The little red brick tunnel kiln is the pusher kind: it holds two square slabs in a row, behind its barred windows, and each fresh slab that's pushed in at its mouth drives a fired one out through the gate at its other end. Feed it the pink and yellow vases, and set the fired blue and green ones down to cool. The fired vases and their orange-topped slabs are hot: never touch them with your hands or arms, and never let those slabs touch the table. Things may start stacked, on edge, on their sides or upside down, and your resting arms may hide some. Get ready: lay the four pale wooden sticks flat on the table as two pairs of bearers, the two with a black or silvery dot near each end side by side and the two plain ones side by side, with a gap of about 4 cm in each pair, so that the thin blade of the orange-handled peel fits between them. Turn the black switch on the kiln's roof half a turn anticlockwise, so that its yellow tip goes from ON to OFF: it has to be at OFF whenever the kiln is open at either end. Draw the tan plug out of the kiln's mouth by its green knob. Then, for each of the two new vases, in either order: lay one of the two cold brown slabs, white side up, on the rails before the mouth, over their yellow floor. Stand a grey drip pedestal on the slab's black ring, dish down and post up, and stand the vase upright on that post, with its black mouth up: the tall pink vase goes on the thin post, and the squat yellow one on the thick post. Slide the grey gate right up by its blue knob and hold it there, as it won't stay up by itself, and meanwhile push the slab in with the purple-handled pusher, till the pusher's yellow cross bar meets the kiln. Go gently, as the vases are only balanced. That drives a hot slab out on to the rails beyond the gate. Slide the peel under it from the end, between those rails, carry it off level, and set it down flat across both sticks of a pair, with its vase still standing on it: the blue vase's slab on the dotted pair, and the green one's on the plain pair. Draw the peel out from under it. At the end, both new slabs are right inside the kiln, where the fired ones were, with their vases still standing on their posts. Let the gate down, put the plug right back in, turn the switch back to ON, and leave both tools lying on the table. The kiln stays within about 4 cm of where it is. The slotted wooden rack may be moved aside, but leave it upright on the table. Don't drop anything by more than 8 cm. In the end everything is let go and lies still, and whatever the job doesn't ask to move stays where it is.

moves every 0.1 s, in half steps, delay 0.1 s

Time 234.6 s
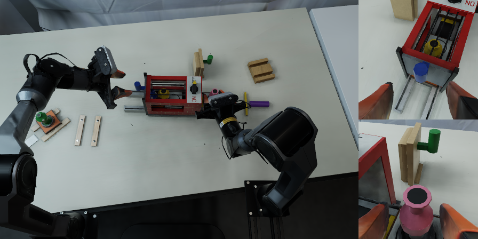C570 R534699344478542588597501524048 L466675340565571526536501407053

hold
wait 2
R508492475
R515482452
R528474441490506511500
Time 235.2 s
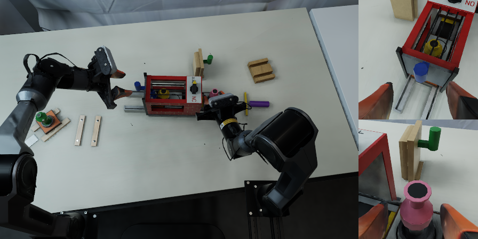C570 R535699342477543587597500525048 L466675340565571526536501407053

R540472443483514522500
R545482456475520531500
R543494464471522534500
R544498472471526534500
